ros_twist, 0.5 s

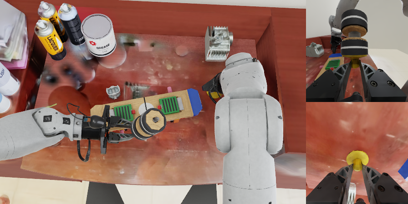R 558 -221 22, 27 8 -96, -30 95 0, 22. L 341 51 147, 5 -98 -21, -100 -6 1, 22. Camera 103 -12 972, 38 2 -93, 6 -100 0

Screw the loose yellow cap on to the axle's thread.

right_twist: {linear: {x: -0.007, y: -0.003, z: -0.002}, angular: {x: 0.00, y: 0.00, z: 0.00}}
right_gripper: {position: 0.034}
left_twist: {linear: {x: 0.000, y: 0.000, z: 0.000}, angular: {x: 0.00, y: 0.00, z: 0.00}}
left_gripper: {position: 0.000}
